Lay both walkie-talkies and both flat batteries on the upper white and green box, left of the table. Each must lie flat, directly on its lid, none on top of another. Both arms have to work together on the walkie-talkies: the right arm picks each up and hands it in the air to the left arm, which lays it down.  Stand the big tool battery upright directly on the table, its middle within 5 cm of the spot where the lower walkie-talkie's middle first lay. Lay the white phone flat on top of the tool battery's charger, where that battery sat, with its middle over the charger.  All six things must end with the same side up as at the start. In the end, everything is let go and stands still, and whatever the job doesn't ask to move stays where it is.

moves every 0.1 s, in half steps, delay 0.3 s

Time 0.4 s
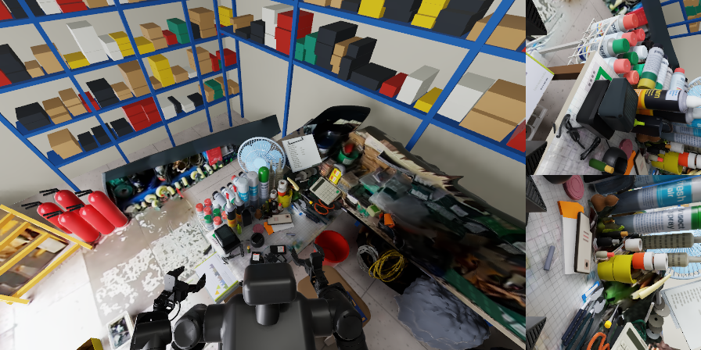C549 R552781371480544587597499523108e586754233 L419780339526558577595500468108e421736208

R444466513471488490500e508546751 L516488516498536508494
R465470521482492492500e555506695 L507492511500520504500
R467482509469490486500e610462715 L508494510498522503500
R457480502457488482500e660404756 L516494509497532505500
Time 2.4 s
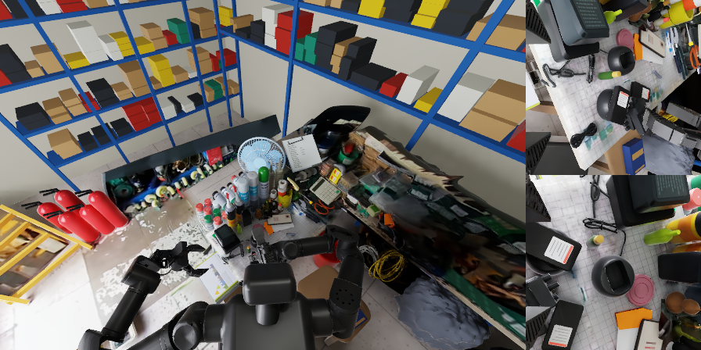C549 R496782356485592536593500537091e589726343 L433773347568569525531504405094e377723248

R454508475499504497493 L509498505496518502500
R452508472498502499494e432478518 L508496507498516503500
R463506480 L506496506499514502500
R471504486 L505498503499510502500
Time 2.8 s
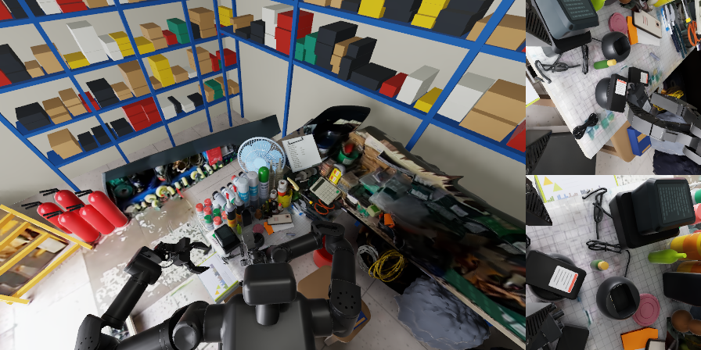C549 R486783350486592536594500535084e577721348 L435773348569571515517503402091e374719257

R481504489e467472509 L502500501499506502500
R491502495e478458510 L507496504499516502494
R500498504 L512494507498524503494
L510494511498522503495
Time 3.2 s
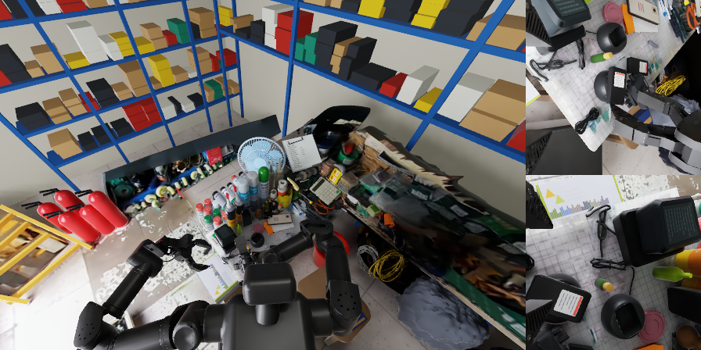C549 R479785346487593535594501534080e567718350 L437772349569572508509503400091e372715264

Re487462506 L504500505497512501500
Re483452509 L501500503498510503500
R502496504 L505500503498514503500
L509496505499516502500
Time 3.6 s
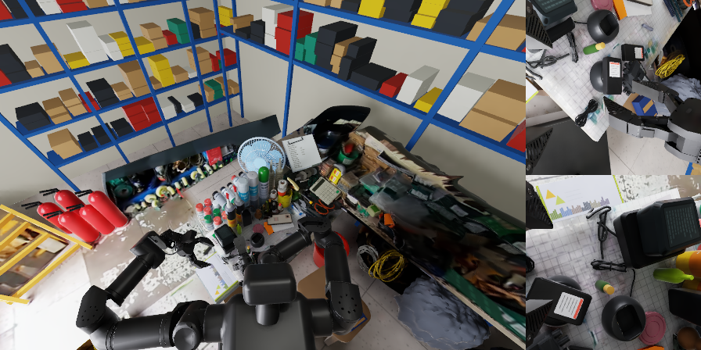C549 R478785346487593535594500534080e565713351 L439770350569573498495502400087e371709273

Re486460504 L505500503496516502500
Re483450506 L505500503496514502500
R501496505 L502500501499508502500
L498502499
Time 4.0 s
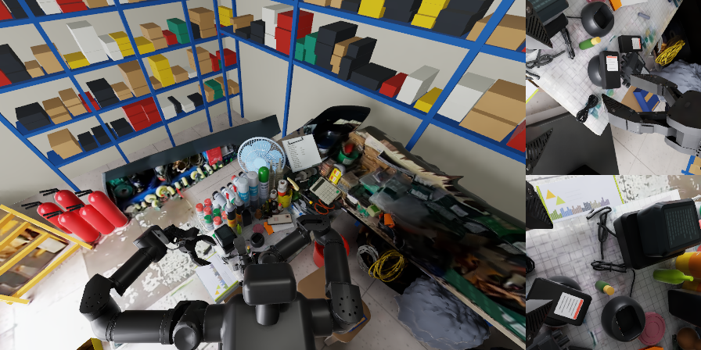C549 R478785346487593535594500534080e563709352 L440770351567574491485501401087e371704280

hold
hold
hold
hold
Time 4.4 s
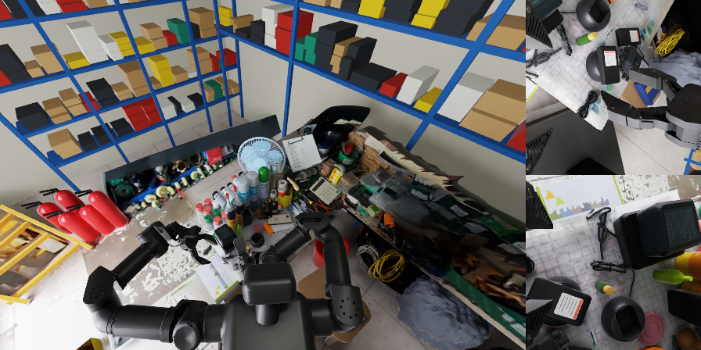C549 R478785346487593536594500535080e562704353 L441769351566574487481500402087e372701285

hold
hold
hold
hold
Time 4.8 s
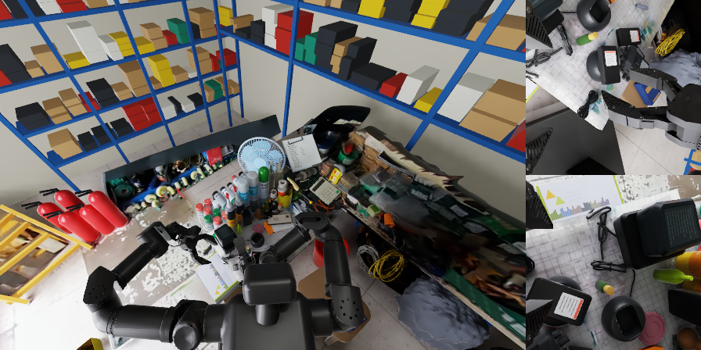C549 R478785346487593535594500534080e562703353 L441770351566574487481500402087e372701285

R518502501500496500500
R536502502500490500500
R559502507500484500500
R572502508500480500500e584460491
R567502509501484498500e573460490
R567500512502484497500
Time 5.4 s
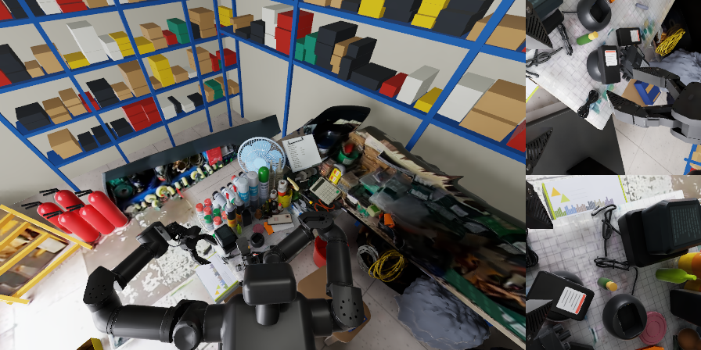C549 R483785346485593534592501540080e567701353 L441770351566574487481500402087e372701285

R572502508501480498500
R571502509500482500500
R571502509500482500500
R571502509501482498500
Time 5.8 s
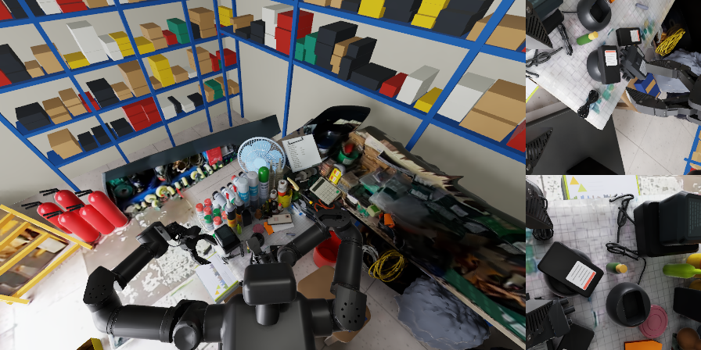C549 R495786346480593532585500553080e583695350 L441770351566574487481500402087e372701285

R567502509501484498500e582496455
R542500508500492500500e553504469
R532500505500494500500
R531500502502490501500
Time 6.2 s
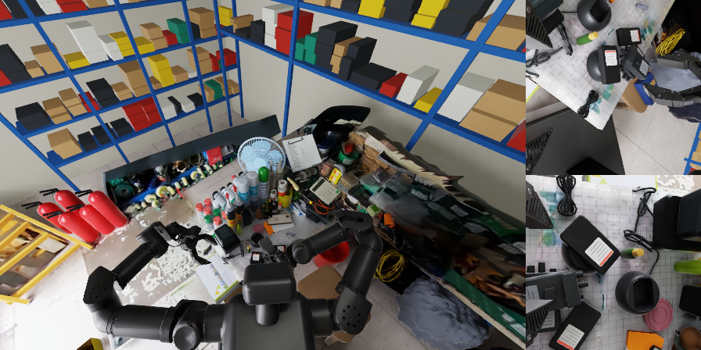C549 R509786347476593528576500564080e599690343 L441770351566574487481500402087e372701285

R535500504502492501500
R529500506500494500500
R523500504
R519500507501496498500
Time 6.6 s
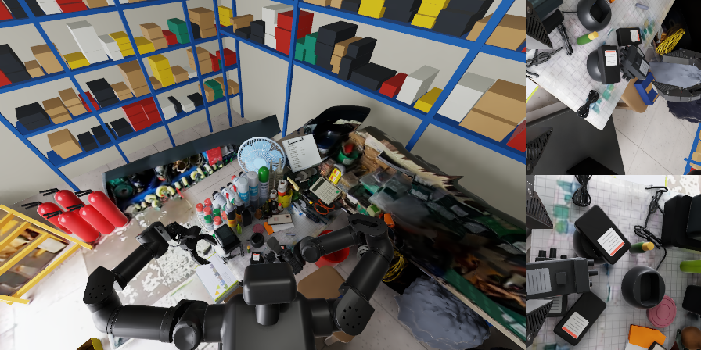C549 R516787348474593527572500570080e608690337 L441770351566574487481500402087e372701285

R517502503
R516500505500496500500
R517500503
R515500506502498501500
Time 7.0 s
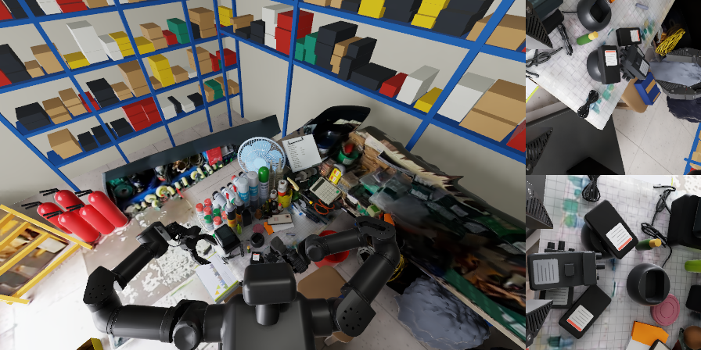C549 R520787348473593526569500572080e613690333 L441770351566574487481500402087e372701285

R510500503
R504500500
hold
hold
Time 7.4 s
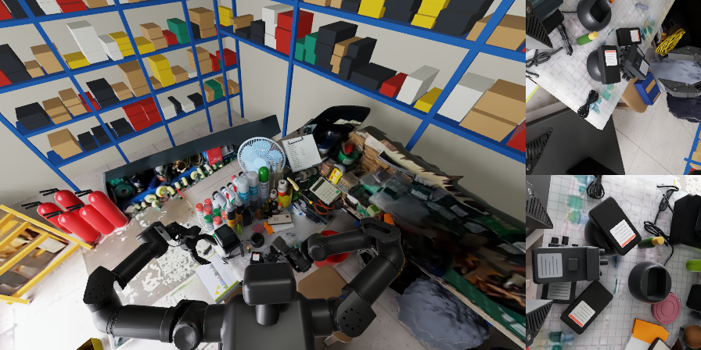C549 R522787348472593525568500574080e615690331 L441770351566574487481500402087e372701285

hold
R498524503498496499500
R496548507498494499500
R496568507497494498500
R494574503
R494566503
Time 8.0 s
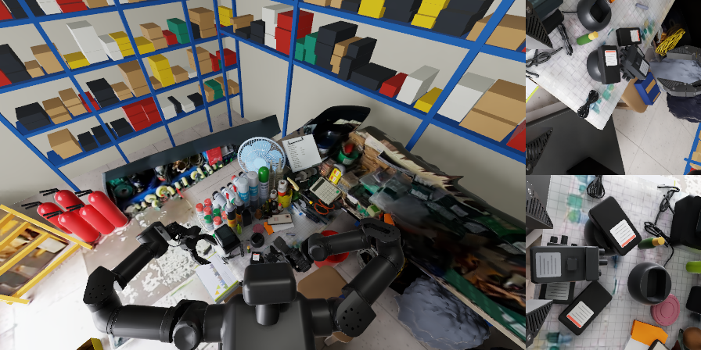C549 R522789349471592525566500575080e615691331 L441770351566574487481500402087e372701285

R494556499
R497532501498500499460e493528505
R501514498500500500460e500518500
R499502502502500501460
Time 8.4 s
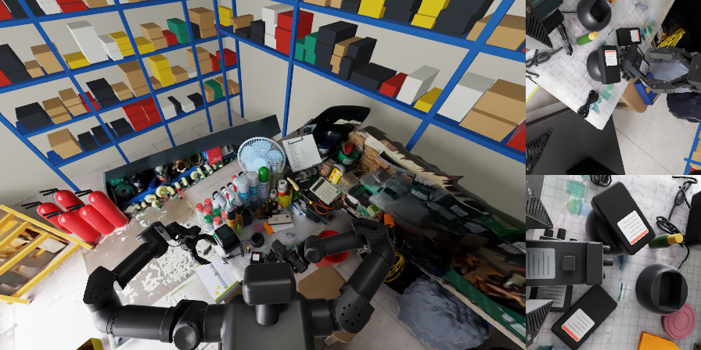C549 R521802351471593523564501576080e611696335 L441770351566574487481500402087e372701285

R499500502500500500460
R500500500500500500460
R500500500500500500460
R500480500
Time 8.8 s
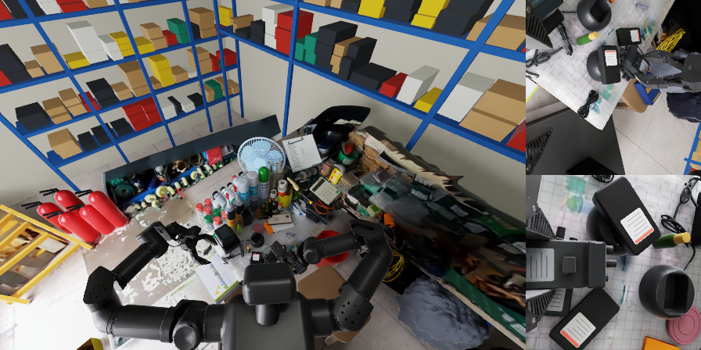C549 R520805351471593523564501577056e610699336 L441770351566574487481500402087e372701285

R497458501
R472438504502494501490
R449430505502488501490
R432448502504482500490
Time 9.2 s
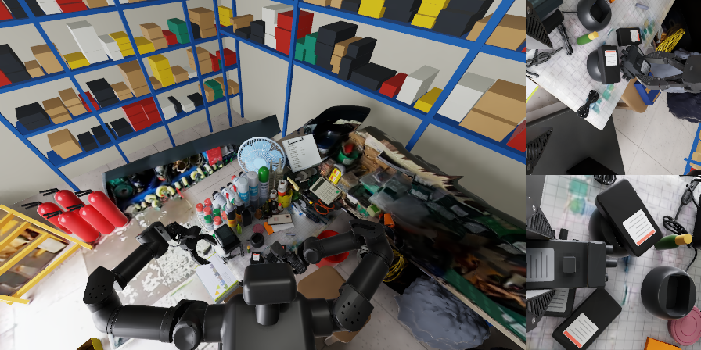C549 R521803350472593522564501577056e610698336 L441770351566574487481500402087e372701285

R425470502504480500490e444496537
R425484498502480501490e441504537
R423486497501482503490
R424486495502482501490
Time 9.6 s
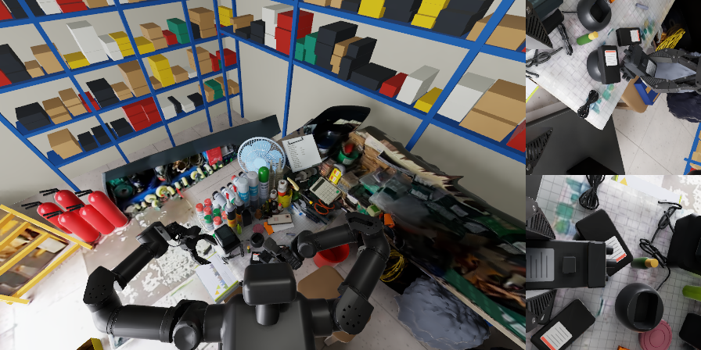C549 R511792349470593520557501582056e604692340 L441770351566574487481500402087e372701285

R424486495500482500490
R423486497500480500490
R423484501502480501490e435500520
R424484499502482501490e437504516
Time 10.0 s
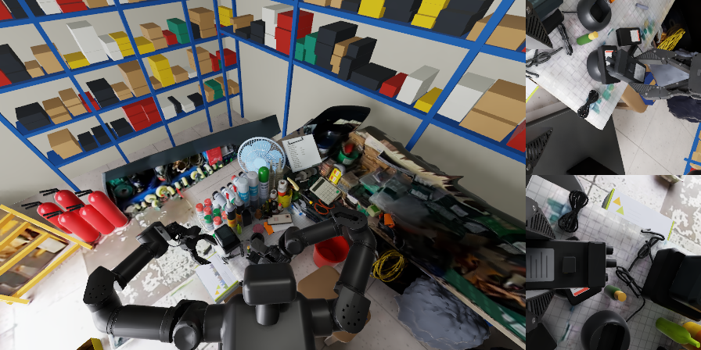C549 R496790348467593516546501589056e591691347 L441770351566574487481500402087e372701285

R429486495501484503490
R438488496502484501490
R448490497502488501490
R456490500502490501490
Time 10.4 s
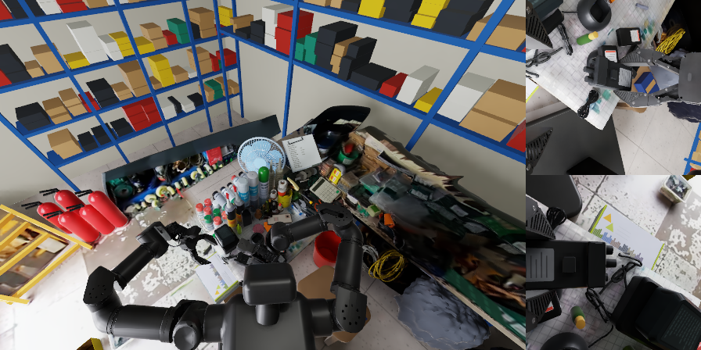C549 R482788347465593512534501594056e578690351 L441770351566574487481500402087e372701285

R467492501502492501490
R480494502e487510502
R483494502500496500490e490514501
R482496499
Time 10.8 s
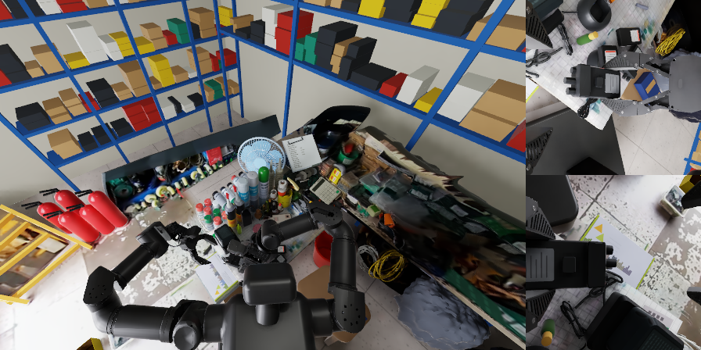C549 R472786346464593509525500597056e569690352 L441770351566574487481500402087e372701285

R479494500499496502490
R482496499
R481496501502496501490
R482496499
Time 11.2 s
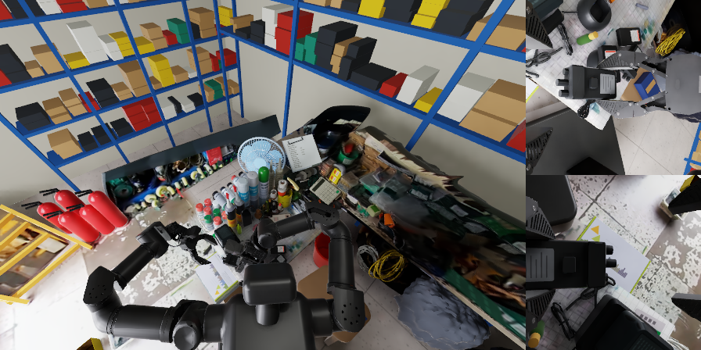C549 R469786346464593508523500597056e566691353 L441770351566574487481500402087e372701285

R487496499
R493496500e496512502
R496496500e499512502
R496498500
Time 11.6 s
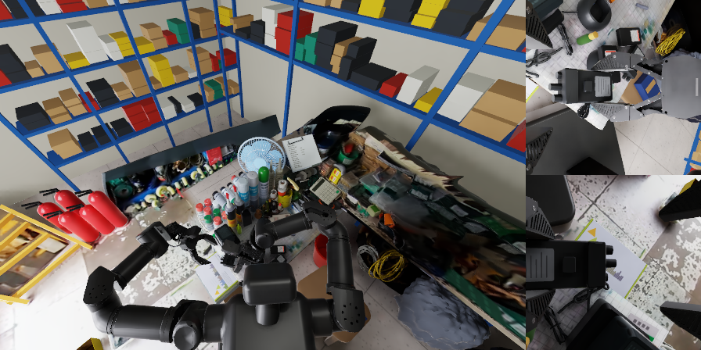C549 R466785346463593508521500598056e564691353 L441770351566574487481500402087e372701285

R498498503
hold
hold
hold
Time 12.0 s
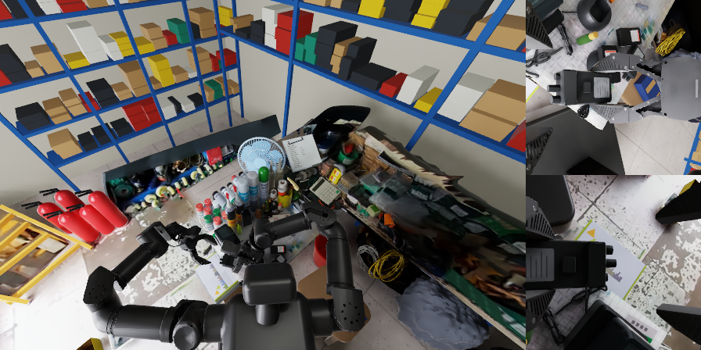C549 R466785346463593508520500598056e563692353 L441770351566574487481500402086e372701285

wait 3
L517516498
L534534494499500502500
L548546486496500502500
L550552485
L535536488
L526530487
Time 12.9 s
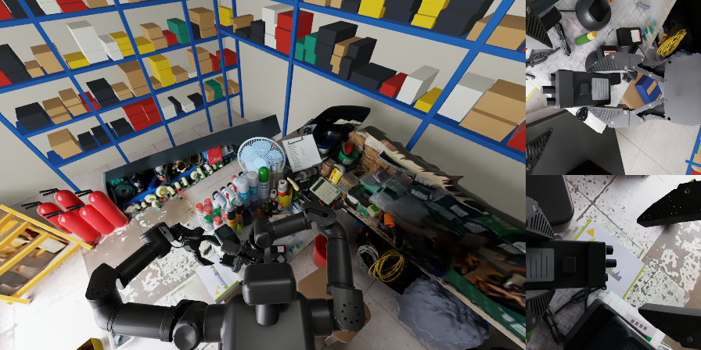C549 R465785346463593508520500598056e563692353 L445774351565575488481500402086e372701287

Re502514501 L527530493
Re502514501 L519520491497502501460
L509506493497500501460
L503500499500500500460
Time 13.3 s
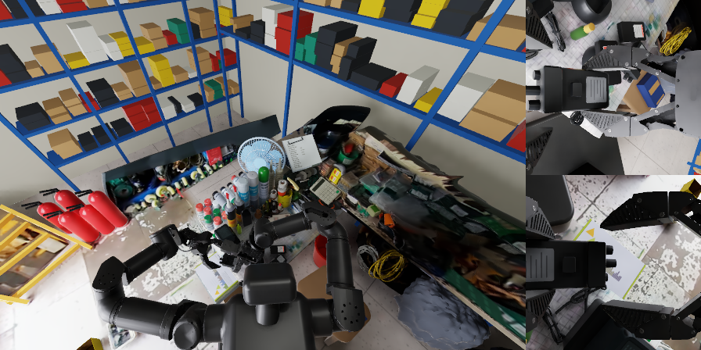C549 R466785346463593508520500598056e563692353 L452782350565575487482499402086e374700292

L502498501501500498460
L502498501501500498460
L503498499500500500460
L501498498500500500460
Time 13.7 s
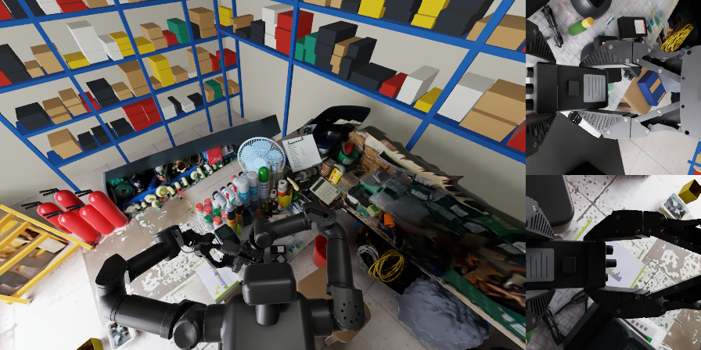C549 R465785346463593507520500598056e564694353 L453784349565575486481498402056e374700293

R500500500500498500524
R499500502500498500524
R500500500500500500522
R501502498498500499510
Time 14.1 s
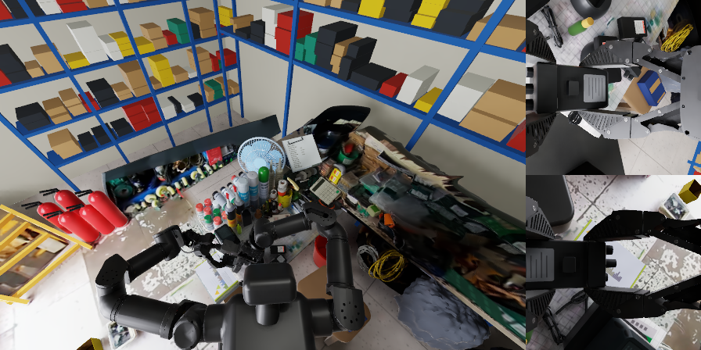C549 R465785346463593507520500598057e564694353 L453783349565575486481498402056e374700293

R500502496
hold
hold
hold
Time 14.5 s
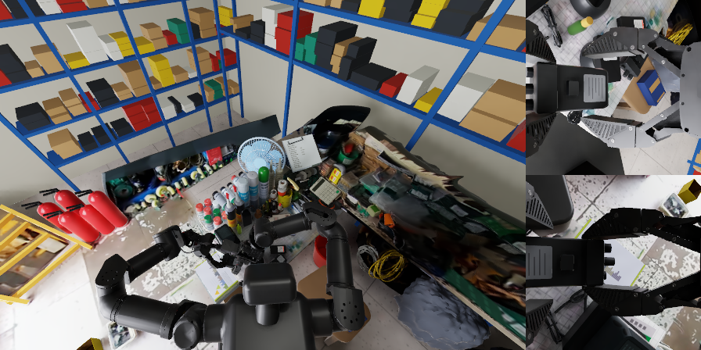C549 R465785346463593507520500598079e564694353 L454783349565575486481498402056e374700293

R508482498
R518462497
R538454506502490504500 L489508491500494500490
R558460511502480504500 L476516481500488500490
R554472511501484503500e568500491 L477518480498488499490
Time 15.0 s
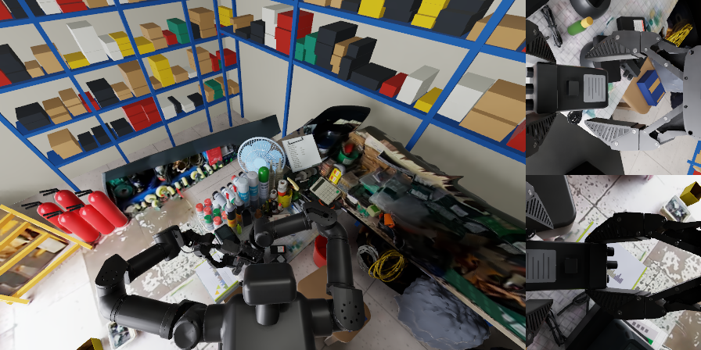C549 R467783345464593506520501598079e565693353 L454783349565575486481498402056e374700292

R546492513500484504500e562518490 L471524474500484500490
R548514509499478506500 L458532464500476500490
R555520514498478503500 L460534458498474499490
R554520511498478503500 L464538463501474498490
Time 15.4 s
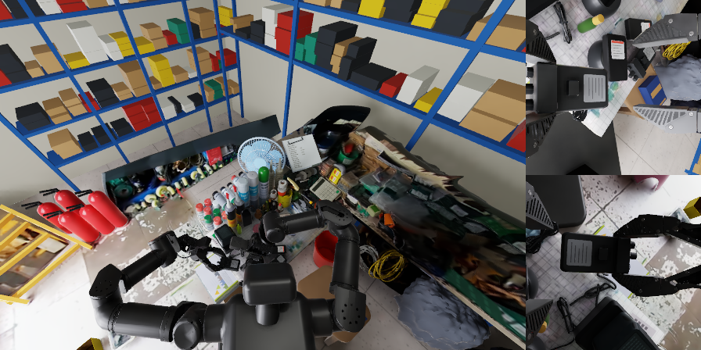C549 R476777347461592502508501600079e577690351 L449786346566575491488499401056e372704284

R557520513500476504500 L464544467501474498490
R555522509498478503500 L465546468498476499490
R554522511498480503500 L471550474500474500490
R556524512499476506500e563520467 L475560476500472500490
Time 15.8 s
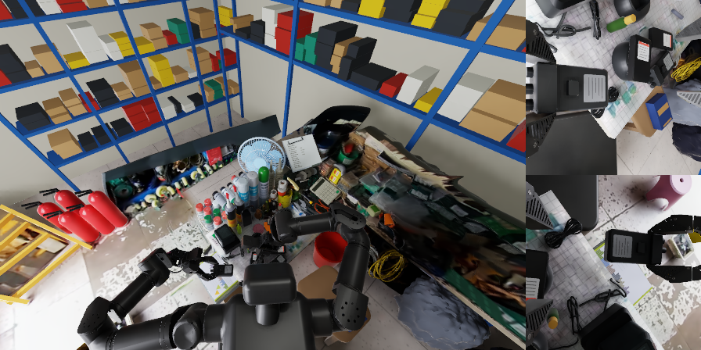C549 R486780349458591495490501599079e589694348 L441794338566575504506500400056e372715263

R557524510498478503500e559520467 L478560473498476499490
R556524507496480502495 L483564478498476499490
R552522510498478503495 L488570486498474499490
R556524515498480503500 L489576484497476501490
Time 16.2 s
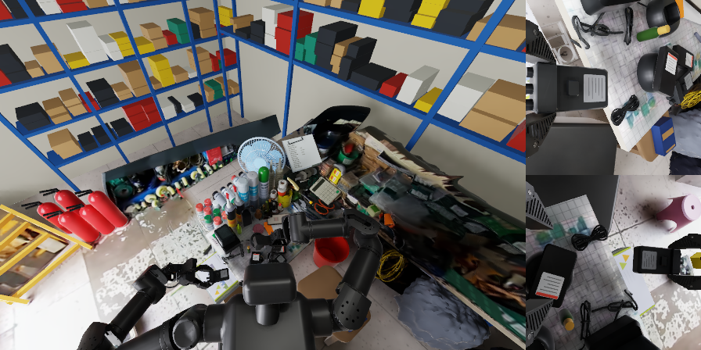C549 R497784352457589486472501596079e602696342 L435804334565575517525500403056e376721250

R555524514500480504500 L493576491497478501490
R555524516500480504500 L500576496498478499490
R557524513498480503500 L502576497498478499490
R538516511497488501500 L502548497498486499490
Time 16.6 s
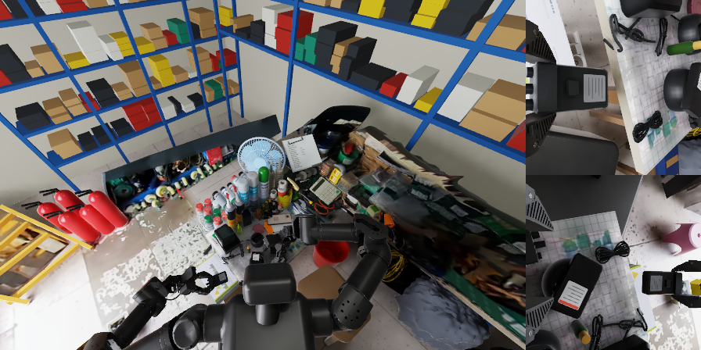C549 R507788353458588478456501590075e610699337 L432818332561575528541500409056e378724245

R536516510499488502500 L502548497500486500490
R542518511500480504500 L501562503502482501490
R552524514498482503500 L503574495498480499490
R536518510499488502500e508520491 L502548501500486500490
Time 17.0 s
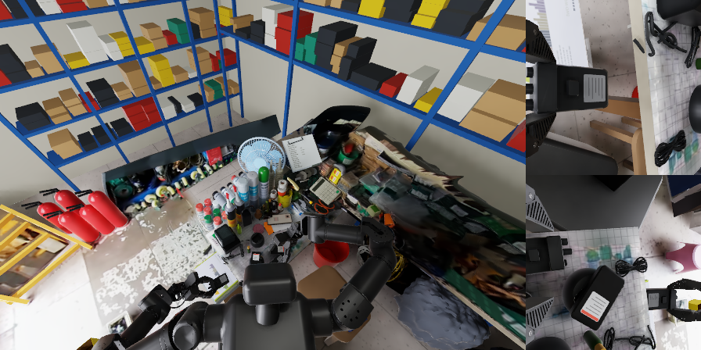C549 R516792355459587472444501583075e614701333 L432830332557574535553500415056e381730245

R516508505e506514494 L502538501500492500490
L501538503
L502538501500496500490
L502530501
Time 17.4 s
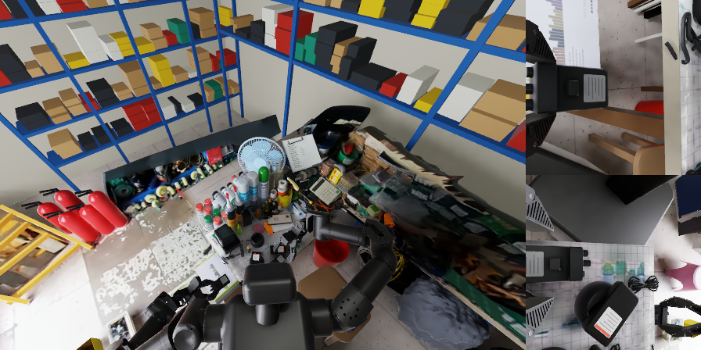C549 R523795357461586467435500576075e615703332 L433841332553574542562500422056e385738243

L502524501499496502490
L500520500
L500518500
L499516497500498500490
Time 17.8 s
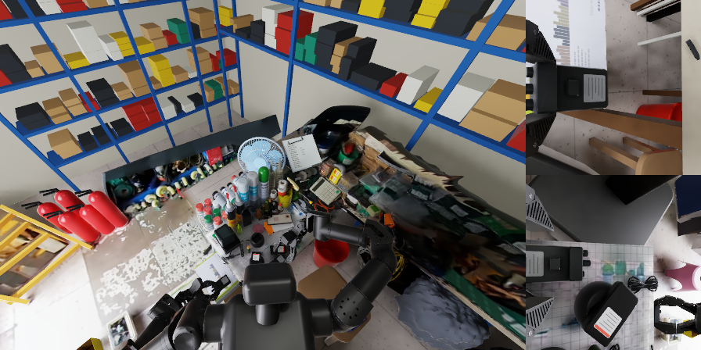C549 R523795357461586467435500576075e615704331 L433847332552574543564500423056e388743244

L501514498
L499514497
L498514499500498500490
L499510497
